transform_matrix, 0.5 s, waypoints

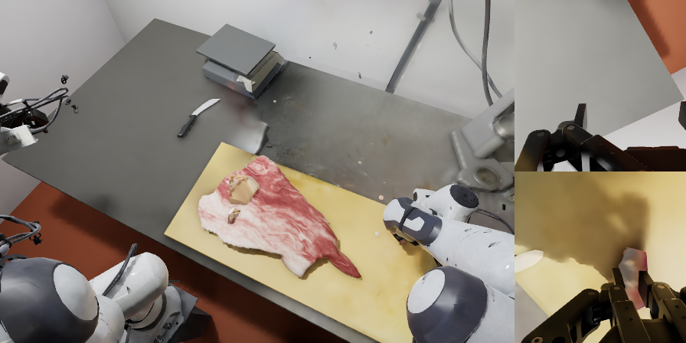R 559 -368 41, 0 1 -100, -86 51 0, 20. L 220 689 399, 17 29 -94, -82 57 3, 88. Camera 101 -40 988, 43 21 -88, 44 -90 0
right matrix: -0.510 -0.860 0.004 0.559 -0.860 0.510 0.006 -0.368 -0.007 -0.001 -1.000 0.041; gripper: 0.020
left matrix: -0.541 -0.824 0.170 0.220 -0.771 0.566 0.292 0.689 -0.337 0.027 -0.941 0.399; gripper: 0.088

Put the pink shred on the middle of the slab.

right matrix: -0.559 -0.829 0.015 0.526 -0.829 0.559 -0.005 -0.274 -0.004 -0.015 -1.000 0.152; gripper: 0.000
